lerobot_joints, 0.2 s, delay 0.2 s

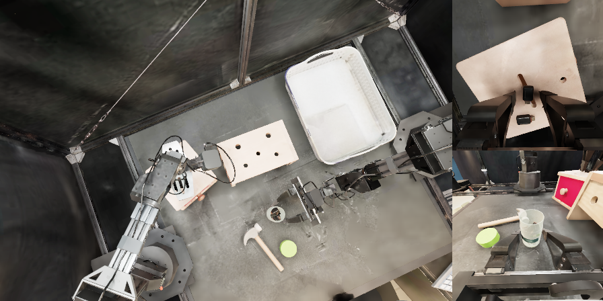R joints 0 31 36 0 -52 0, -6 69 37, -2 97 -25, 100 2 0, 46. L joints 47 -13 33 2 69 55, 211 290 124, 0 0 -100, -100 9 0, 30. Camera 77 207 1058, 15 -7 -99, -40 -92 0
{"right_j1.pos": -0.1, "right_j2.pos": 31.0, "right_j3.pos": 35.9, "right_j4.pos": -0.5, "right_j5.pos": -52.1, "right_j6.pos": -0.5, "right_grip.pos": 77, "left_j1.pos": 47.4, "left_j2.pos": -12.8, "left_j3.pos": 33.3, "left_j4.pos": 2.3, "left_j5.pos": 68.6, "left_j6.pos": 54.5, "left_grip.pos": 51}

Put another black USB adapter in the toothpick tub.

{"right_j1.pos": 0.1, "right_j2.pos": 30.8, "right_j3.pos": 36.2, "right_j4.pos": 0.1, "right_j5.pos": -51.3, "right_j6.pos": -0.7, "right_grip.pos": 1, "left_j1.pos": 47.6, "left_j2.pos": -12.7, "left_j3.pos": 33.4, "left_j4.pos": 2.2, "left_j5.pos": 68.6, "left_j6.pos": 54.5, "left_grip.pos": 0}
